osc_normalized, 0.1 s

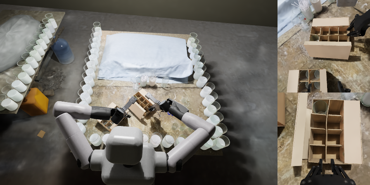R 485 -148 102, 33 34 -88, 72 -69 0, 21. L 385 62 205, 47 -11 -88, -59 -78 -21, 70. Camera -105 -32 1320, 52 -1 -85, 3 -100 2

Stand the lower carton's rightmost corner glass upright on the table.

[0.000, 0.000, 0.000, 0.000, 0.000, 0.000, 0.40, 0.005, 0.001, -0.010, 0.000, 0.000, 0.000, -1.00]
